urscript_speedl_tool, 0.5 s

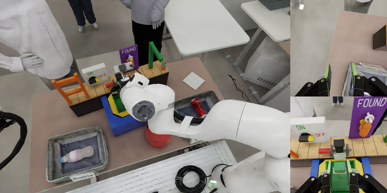R -109 687 473, -31 61 73, 92 1 39, 32. L -553 652 252, -29 85 45, 84 0 55, 42. Camera 988, 0 86 50, 100 0 0

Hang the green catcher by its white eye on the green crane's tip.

speedl(in_tool([0.008, -0.001, -0.008, 0.00, 0.00, 0.00]), a=5) # right
rq_move(255) # right
speedl(in_tool([-0.002, 0.022, 0.004, -0.01, 0.00, 0.12]), a=5) # left
rq_move(133) # left
